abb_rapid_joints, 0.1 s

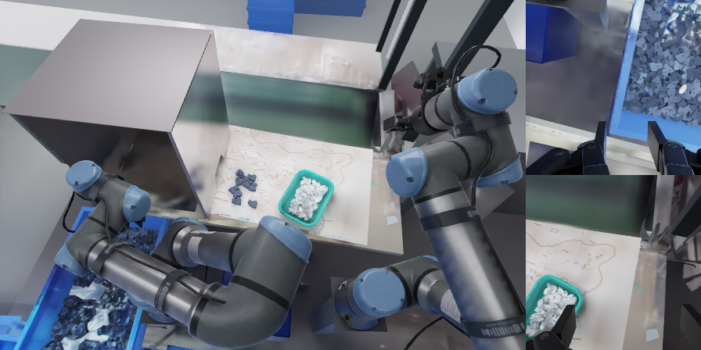R joints -73 -54 -111 -77 81 14, 375 -371 433, 48 -2 -88, -1 -100 1, 88. L joints -23 -45 -144 -81 90 -122, 198 426 152, 0 0 -100, -14 99 0, 37. Camera -147 -7 1035, 52 2 -85, 3 -100 0
T_ROB_R: MoveAbsJ [-73.0,-54.0,-111.5,-76.9,81.3,14.3], vmax, fine, tool0;
T_ROB_R: g_MoveTo 87.6;
T_ROB_L: MoveAbsJ [-23.1,-45.0,-143.9,-81.4,90.1,-122.2], vmax, fine, tool0;
T_ROB_L: g_MoveTo 36.9;

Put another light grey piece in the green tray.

T_ROB_L: MoveAbsJ [-22.0,-55.9,-143.3,-71.1,90.1,-117.1], vmax, fine, tool0;
T_ROB_L: g_MoveTo 36.7;
